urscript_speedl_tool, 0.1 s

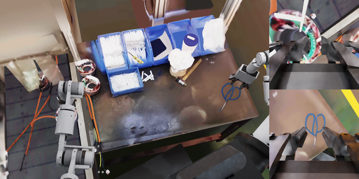R 586 1377 627, 5 100 8, 85 0 -52, 42. L -356 1386 482, -11 99 5, 40 0 92, 26. Base. Camera 1506, 0 92 40, 100 0 0

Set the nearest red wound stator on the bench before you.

speedl(in_tool([0.000, 0.000, 0.000, 0.00, 0.00, 0.00]), a=5) # right
rq_move(103) # right
speedl(in_tool([-0.043, 0.048, -0.028, -0.10, 0.10, 0.55]), a=5) # left
rq_move(255) # left
set_base([0.000, 0.000, 0.00])
